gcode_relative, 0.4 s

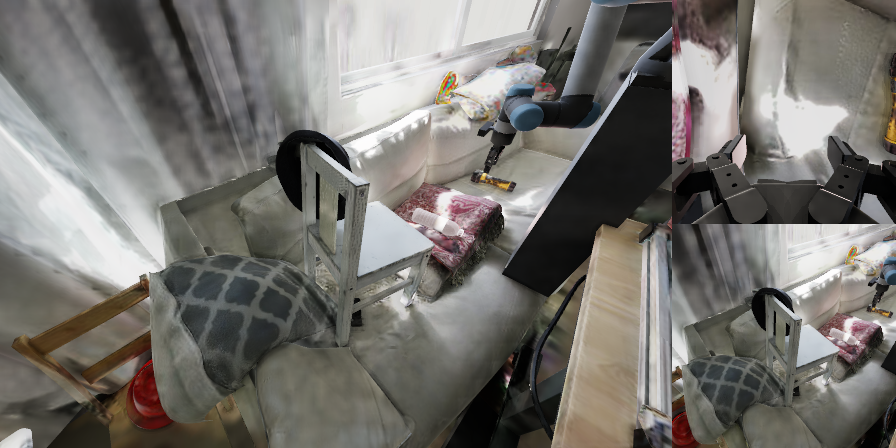R 288 -267 263, 0 -2 -100, 0 -100 2, 73. Camera 123 820 822, 52 -51 -68, -74 -67 -6

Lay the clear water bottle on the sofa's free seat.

G91 G1 X23.6 Y123.0 Z-2.1 A-2.2 B-0.2 C0.5 S73.2
